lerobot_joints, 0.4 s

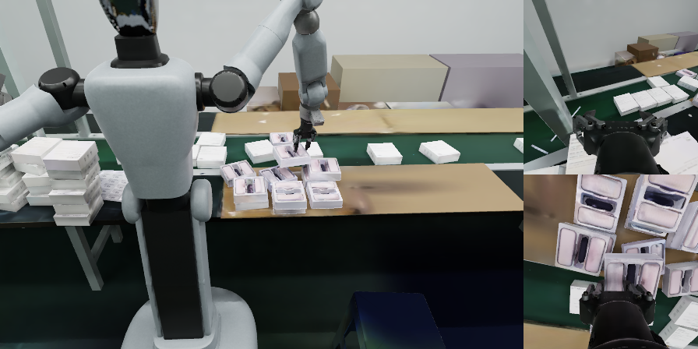R joints -101 -54 -3 111 -61 0 16, 338 -487 121, 25 7 -97, -23 97 1, 42. L joints 142 -53 -114 -122 -52 34 52, 301 457 311, 75 -32 -58, -39 -92 -1, 102. Camera -903 -273 842, 83 -3 -56, -4 -100 0
{"right_j1.pos": -101.0, "right_j2.pos": -54.1, "right_j3.pos": -2.7, "right_j4.pos": 111.2, "right_j5.pos": -61.1, "right_j6.pos": -0.1, "right_j7.pos": 15.8, "right_grip.pos": 41, "left_j1.pos": 142.3, "left_j2.pos": -52.8, "left_j3.pos": -113.7, "left_j4.pos": -122.2, "left_j5.pos": -52.5, "left_j6.pos": 34.2, "left_j7.pos": 52.0, "left_grip.pos": 100}

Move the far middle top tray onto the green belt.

{"right_j1.pos": -102.1, "right_j2.pos": -51.9, "right_j3.pos": -0.3, "right_j4.pos": 105.3, "right_j5.pos": -45.9, "right_j6.pos": 8.1, "right_j7.pos": 11.9, "right_grip.pos": 0, "left_j1.pos": 142.3, "left_j2.pos": -52.8, "left_j3.pos": -113.7, "left_j4.pos": -122.2, "left_j5.pos": -52.5, "left_j6.pos": 34.2, "left_j7.pos": 52.0, "left_grip.pos": 100}
